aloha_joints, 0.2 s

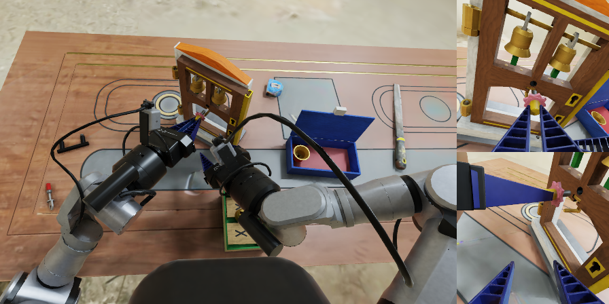R joints -92 -67 98 -138 0 56 6, 435 -25 124, 76 52 -39, 60 -79 13, 49. L joints -25 27 -18 -127 25 47 57, 490 10 181, 80 -59 -14, -51 -78 38, 13. Camera 141 -7 723, 43 -10 -90, -5 -99 9
[-0.432, 0.477, -0.310, -2.209, 0.430, 0.815, 0.989, 0.13, -1.613, -1.166, 1.717, -2.413, 0.003, 0.972, 0.096, 0.47]

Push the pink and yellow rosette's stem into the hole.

[-0.443, 0.462, -0.315, -2.188, 0.418, 0.806, 0.993, 0.00, -1.613, -1.166, 1.717, -2.413, 0.003, 0.972, 0.096, 0.48]
